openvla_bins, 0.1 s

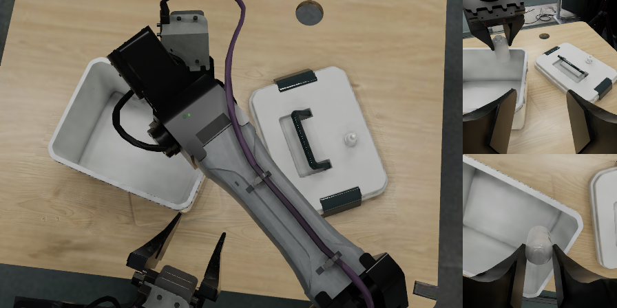R -65 -59 801, -7 -28 96, 100 -5 5, 30. L -44 102 737, 39 -90 19, 92 38 -8, 60. Camera 949, 0 -23 -97

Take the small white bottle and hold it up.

134 128 126 127 129 132 0 131 125 130 129 128 127 177
